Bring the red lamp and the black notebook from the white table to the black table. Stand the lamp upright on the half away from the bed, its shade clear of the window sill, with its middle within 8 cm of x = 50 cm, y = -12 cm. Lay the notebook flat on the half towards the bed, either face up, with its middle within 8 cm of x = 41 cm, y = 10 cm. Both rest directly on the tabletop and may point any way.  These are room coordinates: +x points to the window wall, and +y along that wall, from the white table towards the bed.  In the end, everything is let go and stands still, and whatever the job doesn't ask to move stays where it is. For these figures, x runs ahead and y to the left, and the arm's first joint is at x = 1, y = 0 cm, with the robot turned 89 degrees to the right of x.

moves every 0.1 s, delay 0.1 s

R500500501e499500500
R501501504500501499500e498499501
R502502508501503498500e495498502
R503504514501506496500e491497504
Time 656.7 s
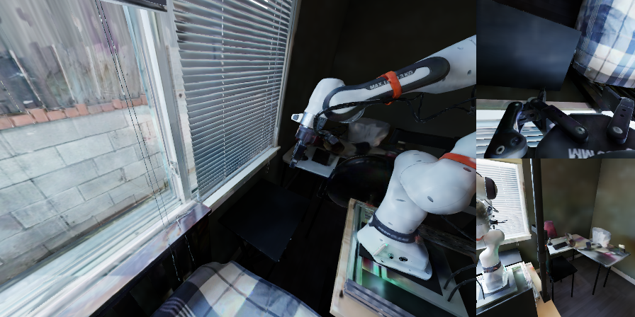C531 R564601398473595486465477409085e675500343

R504506522502509494500e486495506
R505507530503511492500e481494509
R505508538504513491500e476492512
R505509544505515490500e471491514
R506510550506517489500e467491517
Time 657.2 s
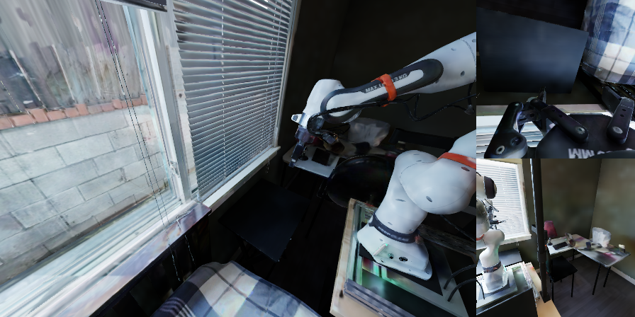C531 R567604404479597491454482413085e672499344

R507512554507518488500e464491519
R509513559508520487500e461492521
R510514563509521487500e458493524
R512515567510523486500e456494526
R514516570512524486500e454496528
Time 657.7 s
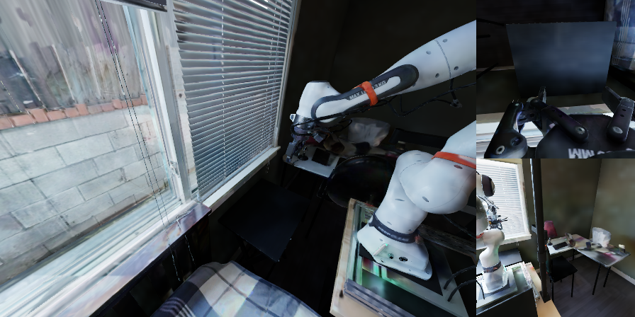C531 R572608422493600502434497425085e662497350

R516516573513524486500e453498530
R518517575514525487500e451500532
R520518578516525487500e451503534
R523518580517525487500e450506536
R525519581519525488500e450509538
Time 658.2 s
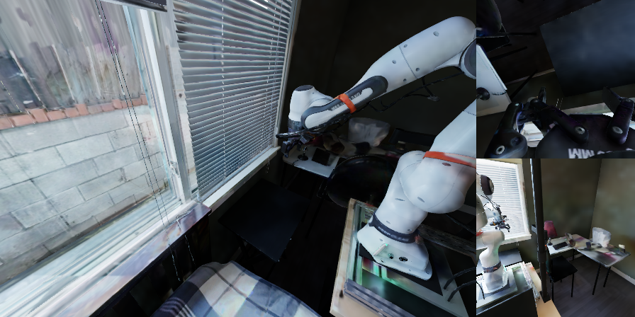C531 R581614446513597518416521450085e648497358

R526519582520524488500e451512540
R527520582521523489500e452515542
R527520582522522490500e453519543
R527521582524520491500e454522544
R529521582525519491500e456526544
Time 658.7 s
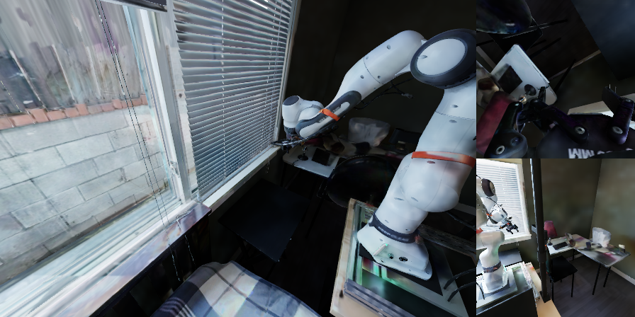C531 R594620473535587534411542484085e634500371

R531521580525517492500e458529544
R531522579526515493500e460532544
R531522577526512494500e463535544
R531523575526510495500e466537544
R530524572525508497500e470540543
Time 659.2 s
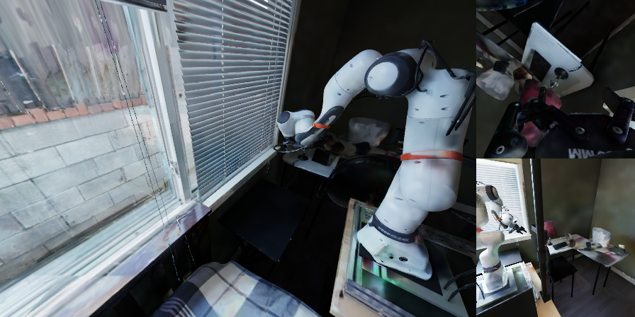C531 R608628498552569550416551517085e621509385

R529525569525506498500e473542542
R528526566524504498500e475544541
R526528562523502499500e478545540
R524529559521500500500e481547538
R523531555520498501500e484547536
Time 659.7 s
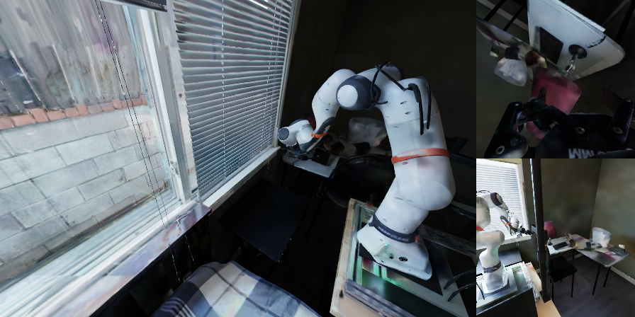C531 R621636519559550564420546538085e613522398

R522531552518496501500e487547534
R521532548517495502500e490547532
R519532544515494503500e492547529
R517533541513493503500e494546527
R516533537512493504500e496545525
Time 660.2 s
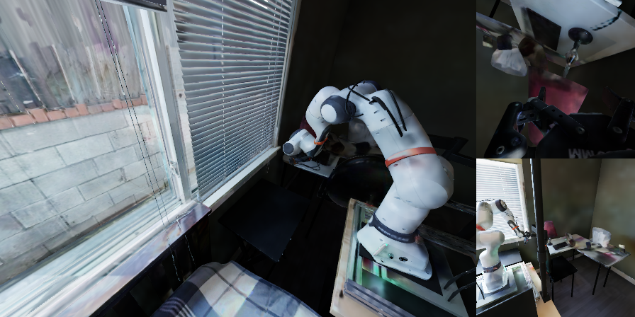C531 R631647533556535575418537544085e609536409

R514533534510493504500e498543523
R513532530509492504500e499541520
R511531527507492504500e501538518
R510529524506493504500e502535516
R509527521504493504500e502532514
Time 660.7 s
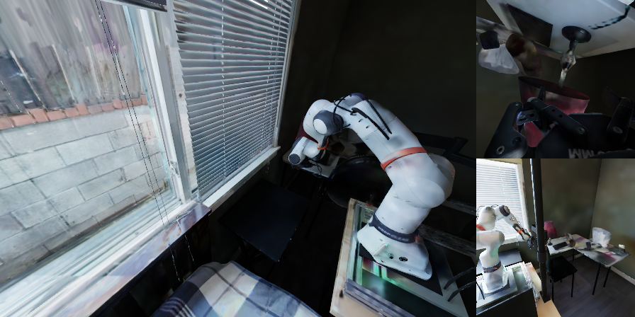C531 R638658541549528583414528542085e608549415

R507524519503494504500e503529512
R506521517502494504500e503525510
R504517515502495504500e503522509
R503514513501496503500e503518507
R501510511501497502500e503513505
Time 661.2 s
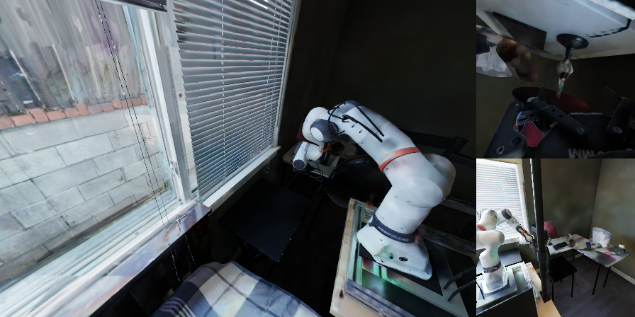C531 R641666545544526586411524538085e609557419

R500506510500497502500e503510504
R499504509
R500502508
R500502507
R500502506
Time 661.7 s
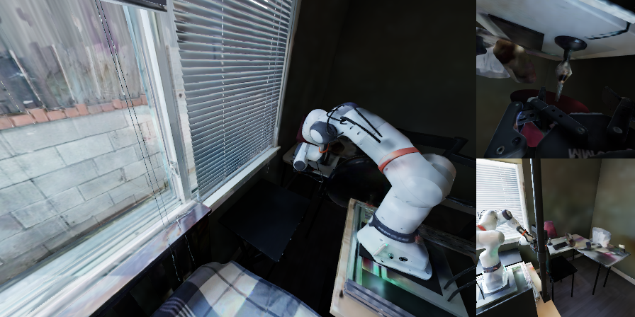C531 R641668546542526587410522537085e609559419

R500502506
R500502504
R500501502
hold
hold
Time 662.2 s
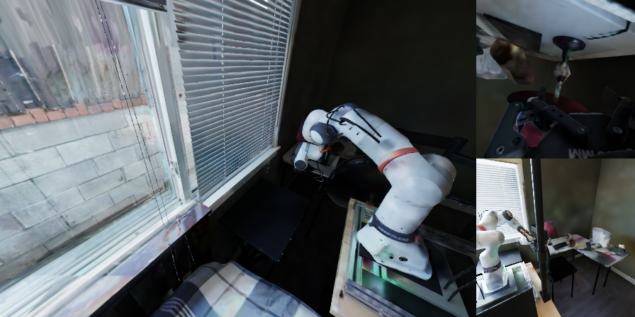C531 R641668547541527587409522536085e610560420

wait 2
R510502517502501502500
R521504535503502505500
R531507551504503507500e546531527
R537511560504503508500e558540530
R533513555503502507500
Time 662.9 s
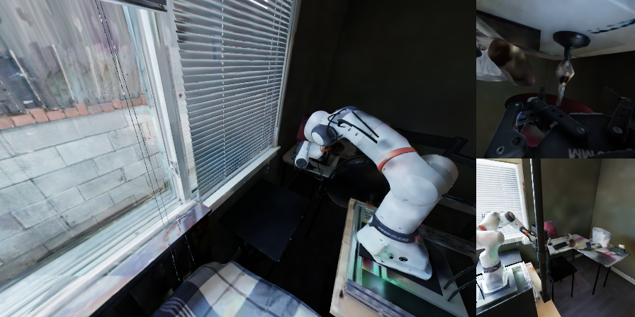C531 R646668556541526588409516538085e615565423

R526512549502501505500
R513511539
R503510533
R499510527e529534506
R500509524e528533505
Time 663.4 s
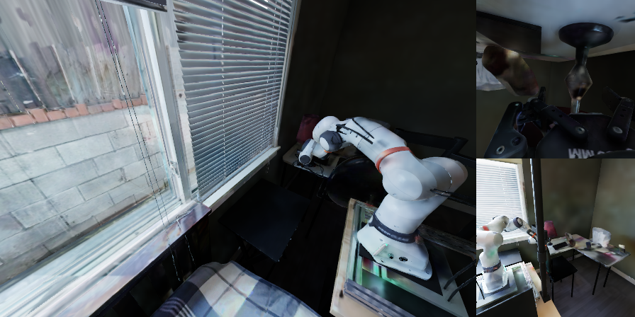C531 R657671570540526588408510539085e631577430

R502506518
R503502513
R501500508
R498500505
R497499504
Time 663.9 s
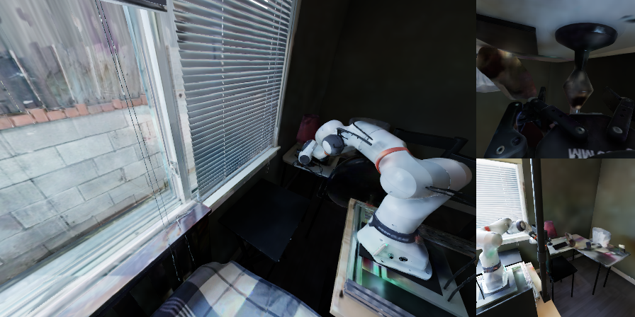C531 R658673575540526588408509539085e636583431

R498500502
hold
R502501500
R502501499
hold
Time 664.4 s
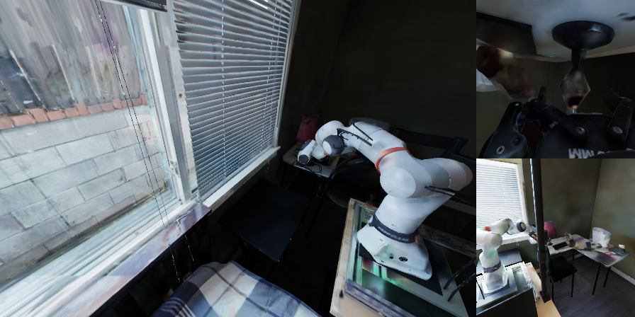C531 R657673576540526588408510539085e637584431

hold
hold
R500499499500500500460
R500499499500500500460
R500499499500500500460
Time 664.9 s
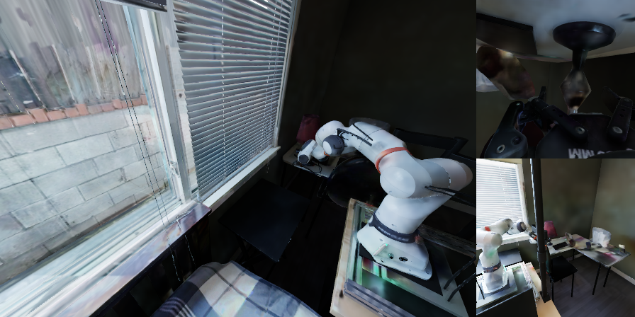C531 R657673576540526588409510539079e637584431

R500499499500500500460
R500499499500500500460
R500499499500500500460
R501499499500501500460
R501499499500501500460
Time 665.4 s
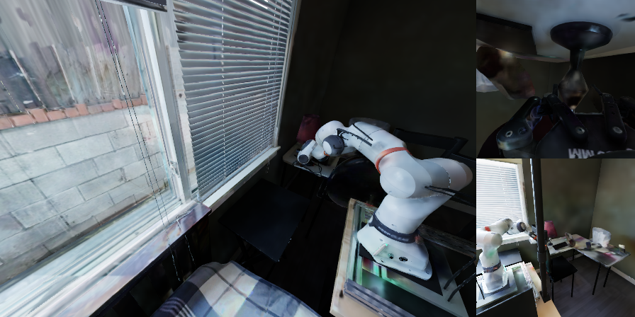C531 R657673576540526588409510539050e637584431

R501499499500501500460
hold
hold
hold
hold
hold
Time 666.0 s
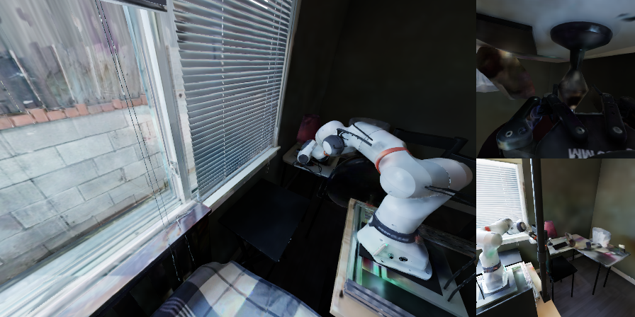C531 R657673576541526588409510540050e637584431

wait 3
R500490498
R499480497
R494474487500501499490
R488468478500503499490
R478466461502506499490
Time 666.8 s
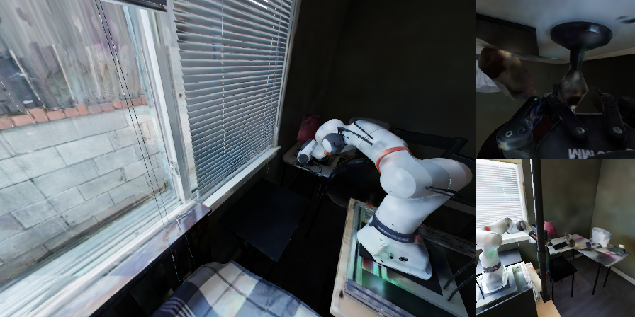C531 R657673573542528586409511540050e635580431

R471464446503508499490
R466463435504510499490e462424479
R465461430505510499490e465425475
R466461428505510499490
R468461429505509499490
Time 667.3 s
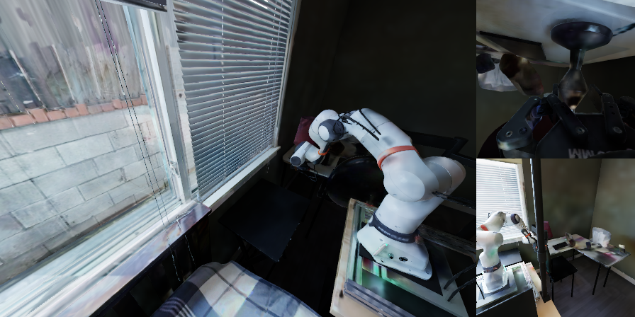C531 R644672553550530581414512549050e623563426

R467462432505508499490
R465464435506507499490
R462466438506505499490
R460467441507504499490
R459469444507504499490
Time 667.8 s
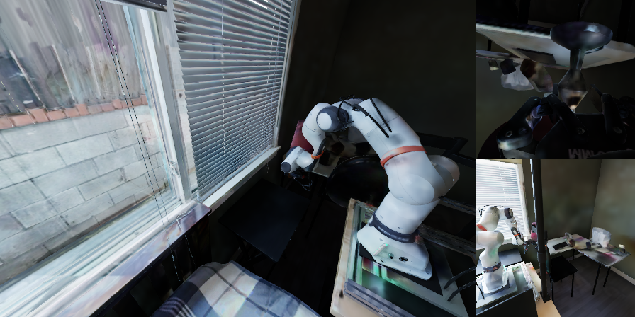C531 R629671525558532575419513557050e612549417

R458469446508503499490e483472475
R457470448508503499490e484476476
R457470449508503499490
R457471450508503499490
R455471451508503499490
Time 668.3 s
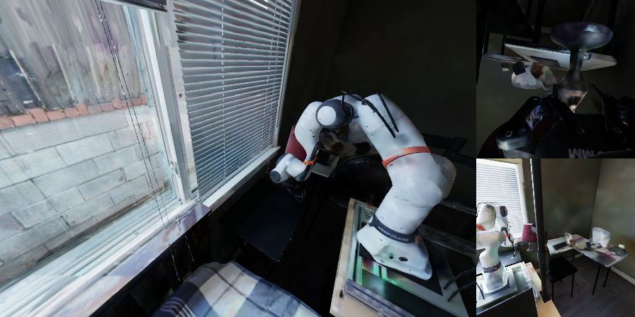C531 R612671499561532572422515560050e604543409

R454472451509503499490
R453473451509503500490
R453474452509502500490
R453474453509502500490
R453475453509503500490
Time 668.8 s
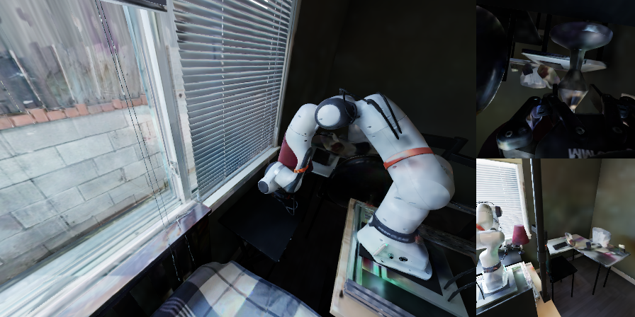C531 R595672474564532570424515563050e596542401

R453476453509503500490
R456480460509503500490
R459483469509503500490
R471490487509503500490e480513482
R482496503509502500490e483516488
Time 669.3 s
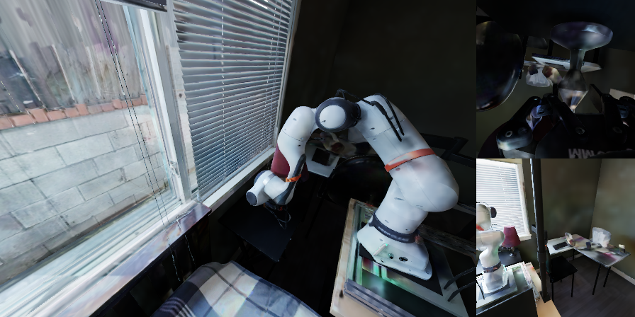C531 R580670452566532568425516565050e589542393

R490500513509502500490
R493502518509502500490
R493503518509502501490
R491504517508501501490
R490504515507501501490
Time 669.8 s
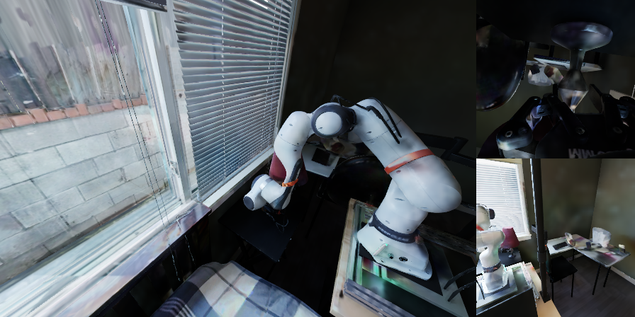C531 R579673450567529568426516566050e585546391

R490504514507501502490e490514495
R490503514506501502490e491513495
R490503513506500502490
R490503513505500503490
R490503513505500503490
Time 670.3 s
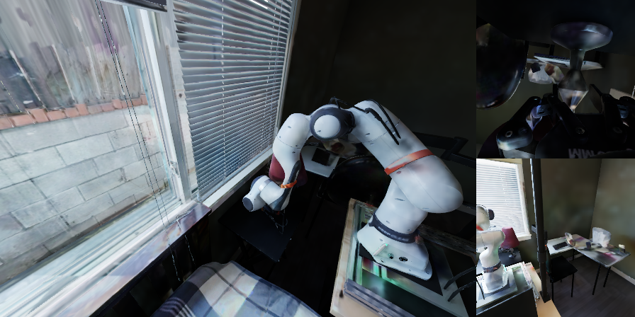C531 R579673451568527568427515567050e584547390

R491503512504500503490
R492502509503500502490
R494502505
R497502501
R499501499
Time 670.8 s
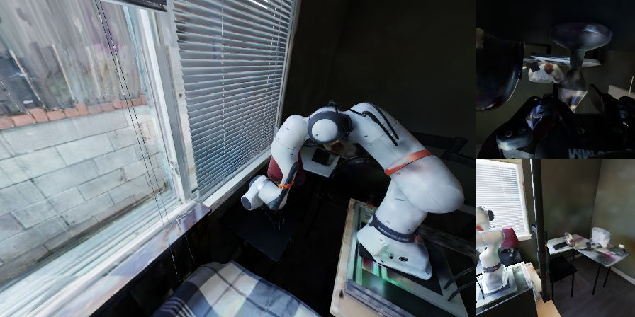C531 R577674454568526569427510568050e583550390

hold
hold
hold
R500501499499499500535
R500501499499499500535
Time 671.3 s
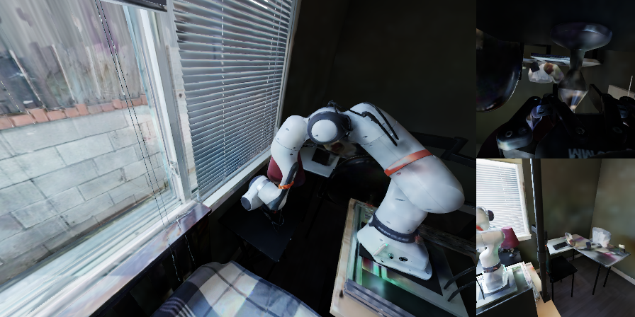C531 R577674454568526569427510568049e583550389

R500500499499499500535
R500501499499499500528
R501501499499500500520
R502501499499500500512
hold
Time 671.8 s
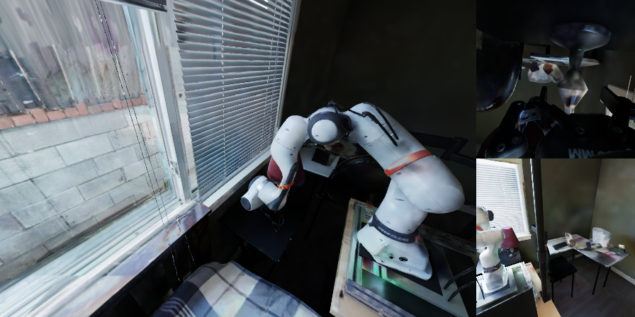C531 R576674454567526569427510567083e583550389

hold
hold
hold
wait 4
R484493484
R468486467
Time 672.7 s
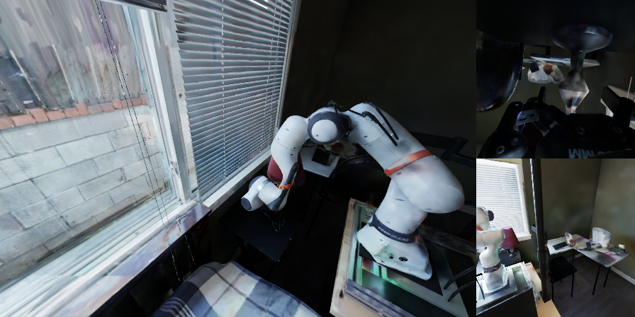C531 R576675453567526569427510567085e583550389

R454478453
R448470444
R455460444500504501500
R465453446498506503500e498472466
R480441453494510507500e514452471
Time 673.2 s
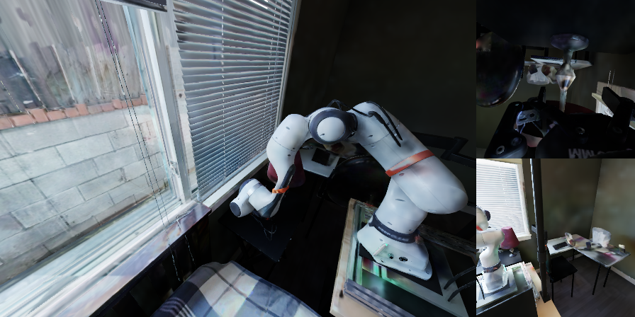C531 R560669437565530570425509566085e581546382

R490430458492512510500
R498422460490512512500
R504419459489512513500
R510421462488510514500
R514424466488508514500
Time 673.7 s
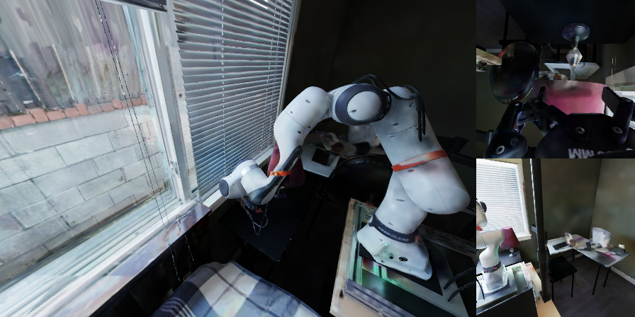C531 R553645422568547557433507574085e590527374

R520427475488505514500
R524430482488503513500
R530431492488499513500
R534431498489496512500
R538431504490494512500
